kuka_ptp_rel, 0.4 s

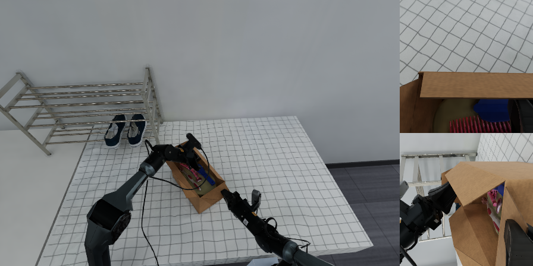R joints 32 65 -14 4 -33 86, 268 -128 188, 83 51 -22, -17 -14 -97, 3. L joints -31 112 -101 -28 46 38, 424 -27 206, 36 -57 -74, -83 -55 2, 0. Camera -73 -9 926, 67 -3 -74, -4 -100 1

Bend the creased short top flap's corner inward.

R: PTP_REL {A1 -0.27, A2 -0.19, A3 -0.09, A4 -0.04, A5 0.21, A6 0.09}
R: GRIP(0.0)
L: PTP_REL {A1 -1.79, A2 4.84, A3 -7.54, A4 0.47, A5 -0.64, A6 -2.43}
